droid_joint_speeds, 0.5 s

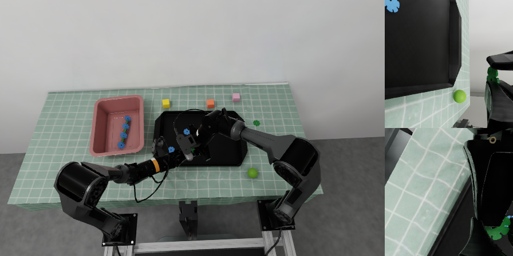R joints 42 102 -72 17 54 -80, 239 1 138, 0 31 -95, 91 39 13, 31. L joints -31 93 -19 37 -55 -93, 227 19 132, 39 -87 -30, 0 -33 94, 1. Camera -111 20 932, 49 -3 -87, -8 -100 -1

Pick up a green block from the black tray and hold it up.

[-0.02, -0.01, -0.01, -0.01, 0.01, 0.00, 0.52, -0.01, 0.00, -0.01, 0.00, 0.00, 0.00, 1.00]
